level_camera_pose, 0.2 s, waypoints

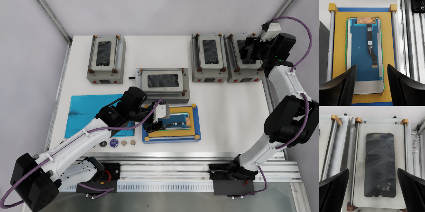R 438 681 537, -7 46 89, 100 -2 8, 83. L 15 685 175, 86 50 -2, 1 -5 -100, 49. Camera 844, 0 94 34, 100 0 0
R610670384493546589600498508083 L504671294586550498501495400049

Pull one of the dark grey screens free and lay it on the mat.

R613669388495544590600497507084 L507667298588548503503500400050
